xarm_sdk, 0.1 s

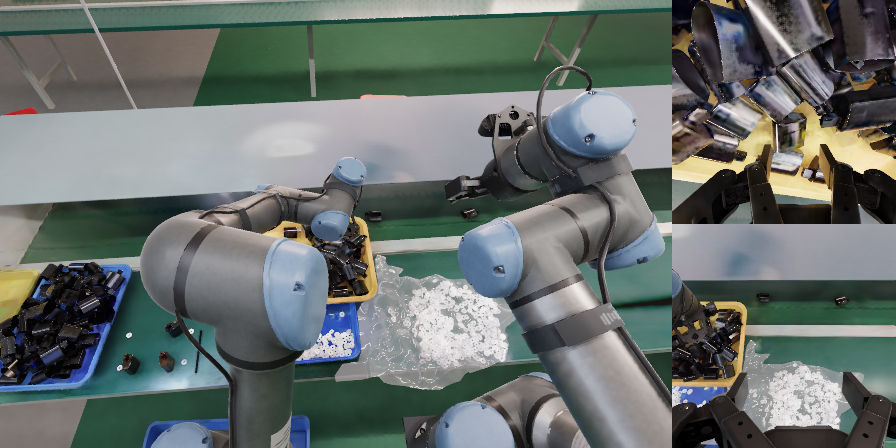R 372 -304 413, 49 2 -87, 3 -100 -1, 87. L 567 10 73, 16 29 -95, -47 86 18, 48. Camera -89 -11 908, 64 -3 -77, -6 -100 -1
right.set_servo_cartesian([372.4, -304.2, 412.7, -179.4, -29.4, 1.5])
right.set_gripper_position(849)
left.set_servo_cartesian([567.5, 10.2, 73.2, 169.1, 15.6, -154.4])
left.set_gripper_position(468)

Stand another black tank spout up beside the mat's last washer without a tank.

right.set_gripper_position(850)
left.set_servo_cartesian([566.6, 10.4, 67.7, 170.4, 13.2, -154.1])
left.set_gripper_position(470)
